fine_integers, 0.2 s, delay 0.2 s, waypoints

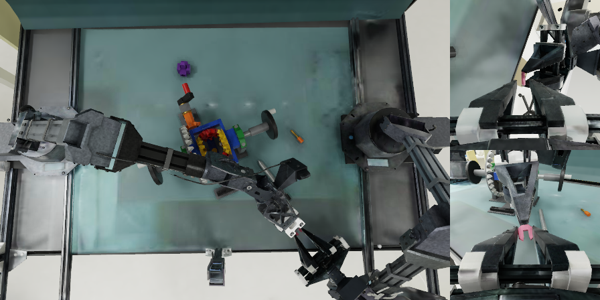R -271 -221 73, 79 61 -2, 61 -79 1, 21. L -245 -195 83, -55 -61 -56, -47 -33 82, 18. Camera -161 -10 797, 16 -2 -99, -2 -100 2
-27082,-22068,7263,-18633,-6508,-18285,2135,-24465,-19506,8285,19913,-9121,-3469,1778

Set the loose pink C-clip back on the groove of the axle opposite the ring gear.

-27085,-22060,7207,-18596,-6497,-18198,1408,-24515,-19583,8119,19934,-9105,-3460,1747
